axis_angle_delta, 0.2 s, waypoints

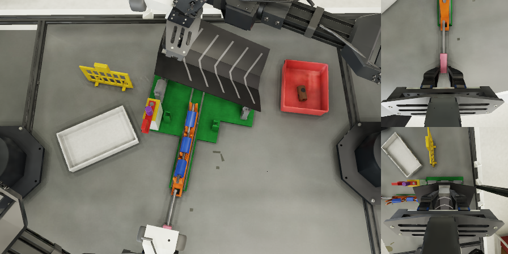R 247 38 163, 7 33 -94, 98 -21 0, 32. L -188 65 18, 46 -7 -88, -21 -98 -3, 19. Camera -146 -1 780, 30 0 -95, -1 -100 0

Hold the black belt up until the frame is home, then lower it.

right position: -0.2 -1.4 2.4; rotation: -0.23 0.52 -0.82 0.8; gripper: 0.0
left position: -0.2 -0.4 1.0; rotation: -0.76 0.62 -0.19 1.5; gripper: 0.0
